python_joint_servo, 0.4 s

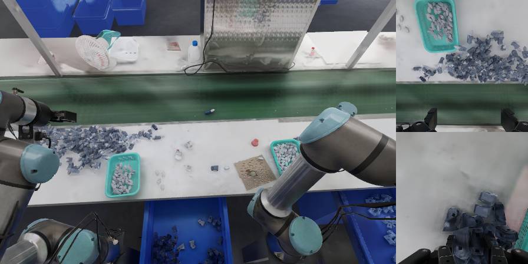R joints 44 -75 119 -134 -90 -70, 436 -643 43, 0 1 -100, -41 91 1, 43. L joints 72 -125 111 -104 -82 -15, 381 440 428, 48 -1 -88, 2 100 -1, 87. Camera -93 -2 1047, 54 -4 -84, -5 -100 1
right.servo_j([0.771, -1.313, 2.084, -2.339, -1.569, -1.214])
right.gripper.move(0.043)
left.servo_j([1.260, -2.187, 1.940, -1.808, -1.440, -0.262])
left.gripper.move(0.087)

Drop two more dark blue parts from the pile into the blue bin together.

right.servo_j([0.781, -1.454, 1.962, -2.081, -1.570, -1.206])
right.gripper.move(0.002)
left.gripper.move(0.088)
